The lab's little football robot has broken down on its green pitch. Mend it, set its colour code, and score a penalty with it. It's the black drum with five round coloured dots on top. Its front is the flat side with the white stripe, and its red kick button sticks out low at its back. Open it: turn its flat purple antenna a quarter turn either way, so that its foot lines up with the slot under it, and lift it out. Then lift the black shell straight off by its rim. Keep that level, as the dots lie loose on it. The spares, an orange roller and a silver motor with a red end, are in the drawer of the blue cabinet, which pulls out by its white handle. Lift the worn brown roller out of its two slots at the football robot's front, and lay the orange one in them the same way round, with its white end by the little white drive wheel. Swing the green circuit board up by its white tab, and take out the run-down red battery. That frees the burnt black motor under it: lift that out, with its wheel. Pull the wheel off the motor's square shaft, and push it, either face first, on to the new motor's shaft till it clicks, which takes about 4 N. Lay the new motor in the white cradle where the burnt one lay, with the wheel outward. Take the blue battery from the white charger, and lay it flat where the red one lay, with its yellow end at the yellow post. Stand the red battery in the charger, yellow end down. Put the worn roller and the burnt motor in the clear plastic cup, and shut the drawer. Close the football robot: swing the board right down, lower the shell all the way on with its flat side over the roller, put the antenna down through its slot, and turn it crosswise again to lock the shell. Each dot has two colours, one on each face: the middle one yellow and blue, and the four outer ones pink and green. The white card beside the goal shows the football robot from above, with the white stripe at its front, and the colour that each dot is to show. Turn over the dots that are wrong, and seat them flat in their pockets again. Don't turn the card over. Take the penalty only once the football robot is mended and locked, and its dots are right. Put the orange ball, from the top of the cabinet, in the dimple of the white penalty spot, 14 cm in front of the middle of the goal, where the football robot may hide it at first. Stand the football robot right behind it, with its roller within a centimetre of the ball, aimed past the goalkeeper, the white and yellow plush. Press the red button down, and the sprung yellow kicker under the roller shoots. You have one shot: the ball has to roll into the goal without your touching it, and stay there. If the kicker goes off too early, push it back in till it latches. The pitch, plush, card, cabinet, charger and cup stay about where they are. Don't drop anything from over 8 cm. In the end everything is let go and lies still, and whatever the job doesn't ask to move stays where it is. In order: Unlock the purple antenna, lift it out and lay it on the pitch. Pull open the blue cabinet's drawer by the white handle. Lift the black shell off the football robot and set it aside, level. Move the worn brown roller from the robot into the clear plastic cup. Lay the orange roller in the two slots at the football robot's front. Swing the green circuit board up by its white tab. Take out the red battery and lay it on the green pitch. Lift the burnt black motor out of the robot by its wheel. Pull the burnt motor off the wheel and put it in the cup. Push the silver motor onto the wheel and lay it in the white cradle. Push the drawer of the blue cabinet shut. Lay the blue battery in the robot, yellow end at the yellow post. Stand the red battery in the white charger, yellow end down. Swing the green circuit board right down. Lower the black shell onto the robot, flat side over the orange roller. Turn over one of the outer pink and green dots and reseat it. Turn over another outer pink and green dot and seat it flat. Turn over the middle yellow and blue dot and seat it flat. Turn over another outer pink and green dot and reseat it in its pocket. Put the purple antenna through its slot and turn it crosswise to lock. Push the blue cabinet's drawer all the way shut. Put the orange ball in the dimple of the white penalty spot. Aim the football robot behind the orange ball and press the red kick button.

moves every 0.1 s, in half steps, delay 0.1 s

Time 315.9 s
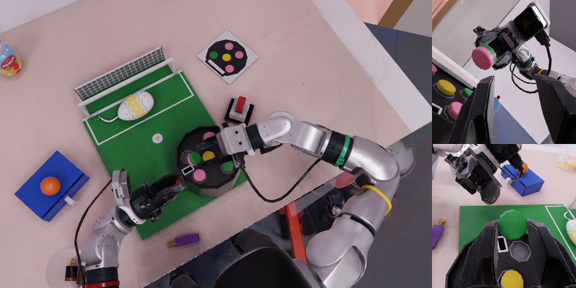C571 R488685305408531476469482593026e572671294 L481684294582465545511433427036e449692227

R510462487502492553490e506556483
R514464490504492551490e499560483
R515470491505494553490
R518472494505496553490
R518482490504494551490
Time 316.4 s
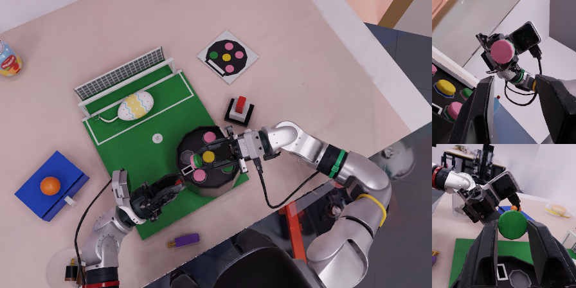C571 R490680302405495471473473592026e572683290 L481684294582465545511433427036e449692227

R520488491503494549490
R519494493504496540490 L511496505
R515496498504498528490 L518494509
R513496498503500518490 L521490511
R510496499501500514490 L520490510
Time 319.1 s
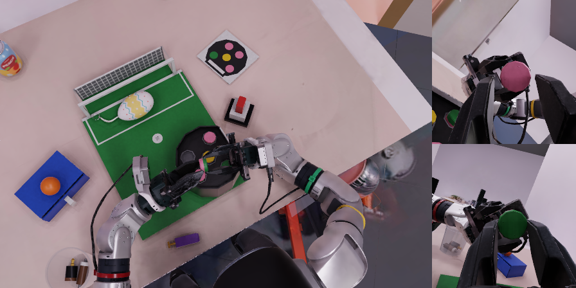C571 R494679300415459466482463591026e564697285 L492679299583466545511433427036e452693232

hold
hold
hold
L500500500500500500464
L500500500500500500464
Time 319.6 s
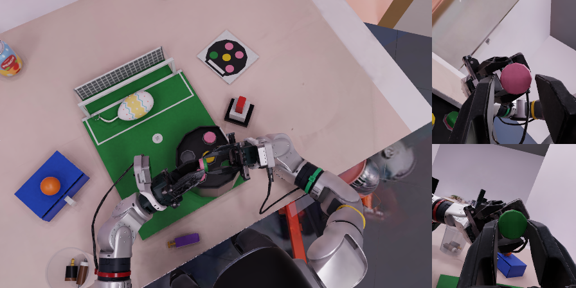C571 R494679300415459466482463591026e564697285 L492679299583466545511433427031e452693232

L500500500499500502475
L500500500499500502475
L500500500500500500475
hold
hold
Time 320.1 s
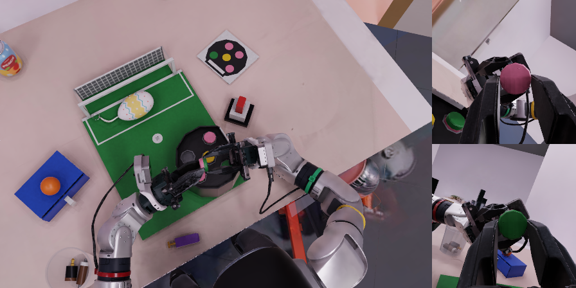C571 R494679300415459466482463591026e564697285 L493679299583466545512433427026e452693232

hold
hold
R500502500500500500514
R500502500500500500512
R500502500500500500510
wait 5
R517508506
R534518514
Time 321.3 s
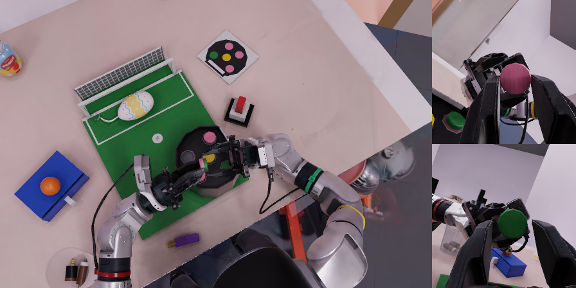C571 R494679300415459466481463591036e564697285 L493679299583466544511433427026e452693232

R546520521
R548520525
R551520524 L497508505499502516490
R551520524 L494516510501506533490
R533512518 L492522514498508546490
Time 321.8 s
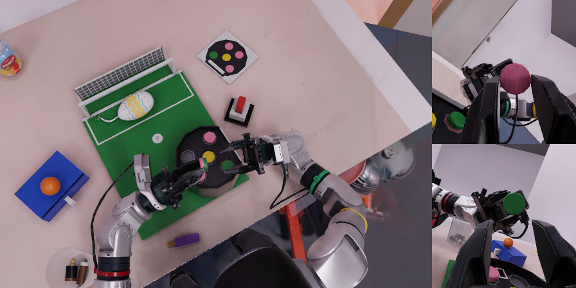C571 R503684303415459466481463591036e565698284 L493679300585469543514434426026e451691233

R517504510 L489528514497508547490
R505500503 L487530513497508547490
L487530513497506547490
L484530514497506547490
L484528514497506547490
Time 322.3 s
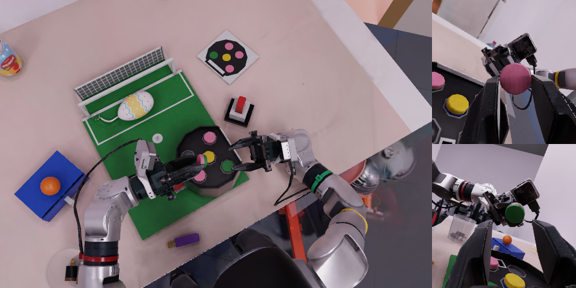C571 R506685305415459466481463591036e566698283 L492683302593501536530442424026e448681240

L483528516498506548490
L483528516498506548490
Re502490508 L482526515498504548490
Re502490508 L483526516498504546490
L483526516498506546490
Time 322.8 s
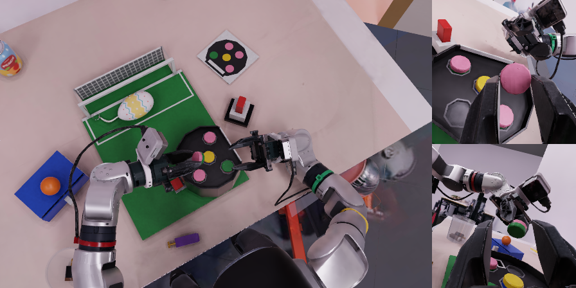C571 R506685305416458466482463591036e566698284 L490688305589534531544456422026e449672246

L483526516499506547490
L481524516498506548490
L481524516498506548490
L481522516498504548490
L478524517501504548490
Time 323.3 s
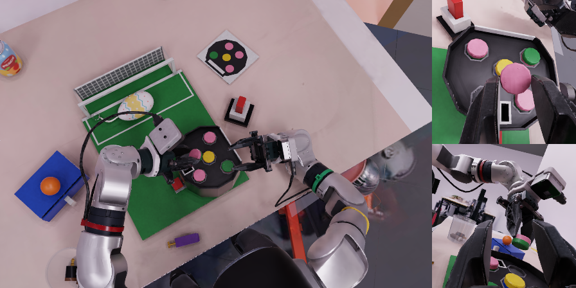C571 R506685305416458466482463591036e566697284 L488692308575562524550472418026e453664251

L479520515500504545490
L482518515501504540490
L480512513501502533490
L480512513502500532490
L482510515502500532490
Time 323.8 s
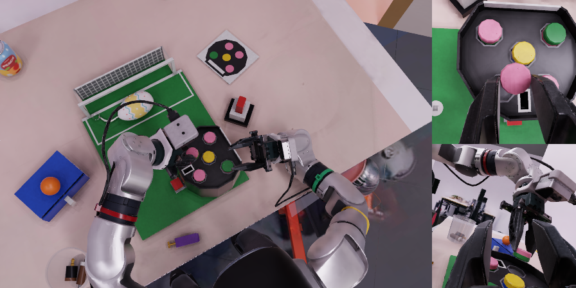C571 R506685305416458466482463591036e566697284 L486696311555581520551487415026e457659255

L482510515501502533490
L484506511502500523490
L484500507502498513490
L487496506502496504490
L489496507502496504490
